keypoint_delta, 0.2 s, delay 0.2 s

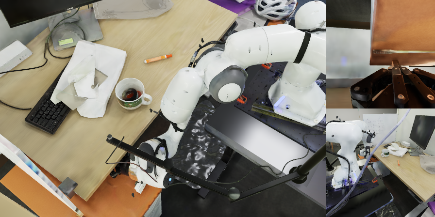R -234 1310 507, -75 52 40, -48 0 -88, 0. Camera 1183, 0 86 51, 100 0 0

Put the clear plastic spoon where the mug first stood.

R498519507504502506499502498
